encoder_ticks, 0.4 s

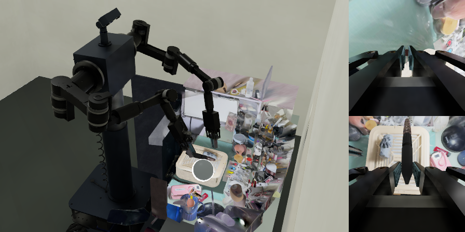R joints -9 68 -86 56 75 69, 521 -129 138, 48 1 -88, 1 -100 0, 25. L joints 11 97 -28 96 -64 88, 596 63 61, 23 -17 -96, 80 -52 28, 7. Camera 918 -1470 1321, -28 78 -56, 94 34 0
1949,2826,1069,2685,2898,2828,25,2175,3151,1726,3145,1314,3047,7

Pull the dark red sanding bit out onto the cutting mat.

1932,2835,1078,2662,2898,2848,0,2191,3165,1749,3151,1329,3060,0
